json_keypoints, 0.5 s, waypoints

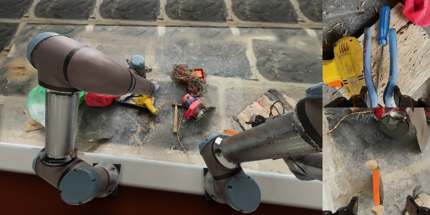R 283 -492 249, 6 16 -98, 92 -39 0, 80. L 621 172 155, 9 7 -99, 80 59 12, 47. Camera 91 -6 1067, 36 2 -93, 4 -100 -1
{"right": {"points": [274.9, -511.3, 367.2, 236.5, -472.5, 249.1, 328.9, -511.6, 248.8]}, "left": {"points": [609.9, 163.3, 273.8, 647.8, 191.6, 158.5, 593.7, 152.2, 150.7]}}

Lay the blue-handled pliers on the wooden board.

{"right": {"points": [274.9, -511.5, 367.2, 236.7, -472.7, 249.2, 328.6, -511.4, 248.9]}, "left": {"points": [704.4, 260.3, 207.6, 728.9, 273.2, 90.1, 704.8, 260.5, 86.8]}}
